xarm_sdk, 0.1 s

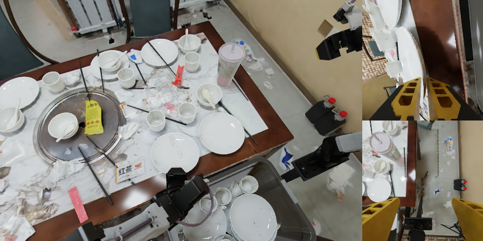R 270 -432 627, 49 1 -87, 1 -100 -1, 94. L 165 144 349, 68 -25 -69, -64 26 -72, 8. Camera -9 201 1100, 43 -18 -88, -39 -92 0
right.set_servo_cartesian([270.0, -431.8, 627.1, -179.5, -29.4, 0.1])
right.set_gripper_position(850)
left.set_servo_cartesian([165.4, 144.0, 349.4, -133.9, 0.7, -111.0])
left.set_gripper_position(77)

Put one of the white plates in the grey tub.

right.set_servo_cartesian([270.0, -431.8, 627.2, -179.5, -29.4, 0.2])
left.set_servo_cartesian([139.9, 143.6, 383.1, -129.0, -0.3, -113.0])
left.set_gripper_position(0)
